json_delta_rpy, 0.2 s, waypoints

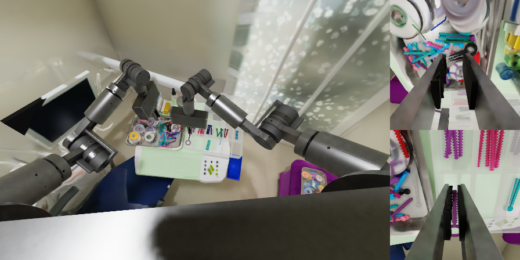R 521 -13 72, 4 -1 -100, -28 -96 0, 6. L 595 152 118, -5 -16 -99, 96 -28 0, 16. Base. Head -5 58. Camera 64 -6 816, 53 -4 -85, -8 -100 -1

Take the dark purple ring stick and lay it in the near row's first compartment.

{"right": {"position": {"x": 0.3, "y": -0.2, "z": -11.0}, "rotation": {"roll": 0.2, "pitch": 0.3, "yaw": -0.6}, "grip": 0.03}, "left": {"position": {"x": -0.3, "y": 0.1, "z": -0.2}, "rotation": {"roll": -0.2, "pitch": 0.1, "yaw": 0.1}, "grip": 0.15}, "base": {"forward": -0.2, "left": -0.1, "turn_left": 0.0}, "head": {"pan": 0.1, "tilt": -0.1}}
